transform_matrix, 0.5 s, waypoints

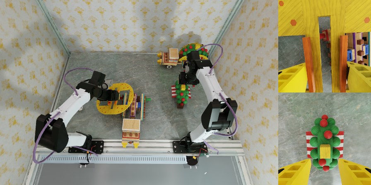R 346 -286 177, 26 -2 -96, -5 -100 1, 44. L 263 153 133, 24 -44 -87, -15 -90 41, 56. Camera -165 3 954, 49 -1 -87, 0 -100 1
right matrix: 0.963 -0.055 0.265 0.346 -0.051 -0.998 -0.021 -0.286 0.266 0.007 -0.964 0.177; gripper: 0.044
left matrix: 0.959 -0.152 0.240 0.263 -0.034 -0.899 -0.436 0.153 0.282 0.410 -0.867 0.133; gripper: 0.056

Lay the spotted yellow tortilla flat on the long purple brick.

left matrix: 0.969 -0.049 0.244 0.259 -0.052 -0.999 0.004 0.045 0.244 -0.017 -0.970 0.151; gripper: 0.015
